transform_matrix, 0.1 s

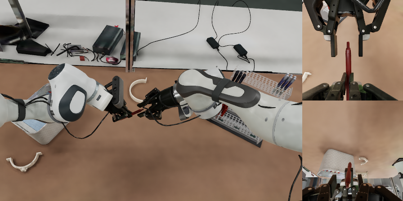R 494 -51 296, -2 77 -64, -100 -3 0, 44. L 492 -3 268, 2 -64 -77, -100 -3 -1, 9. Camera -10 -6 1097, 57 -9 -82, -3 -100 9
right matrix: 0.019 -1.000 -0.020 0.494 -0.640 -0.027 0.768 -0.051 -0.768 -0.002 -0.640 0.296; gripper: 0.044
left matrix: 0.018 -1.000 0.023 0.492 -0.765 -0.028 -0.643 -0.003 0.644 -0.006 -0.765 0.268; gripper: 0.009

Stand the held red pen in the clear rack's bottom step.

right matrix: 0.021 -1.000 -0.019 0.491 -0.642 -0.028 0.767 -0.052 -0.767 -0.004 -0.642 0.298
left matrix: 0.020 -1.000 0.022 0.491 -0.769 -0.030 -0.639 0.000 0.639 -0.004 -0.769 0.266; gripper: 0.000
